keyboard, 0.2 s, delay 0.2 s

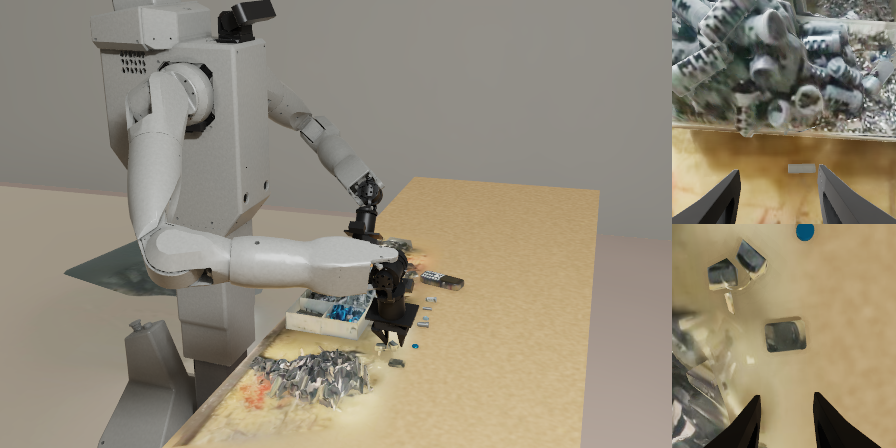R 129 791 1420, 10 95 30, 93 1 -36, 32. L 65 804 1870, -15 84 -52, -96 -1 27, 47. Camera 874, 0 34 94, 100 0 0

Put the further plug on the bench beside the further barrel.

L> a6 f5 w3 x1
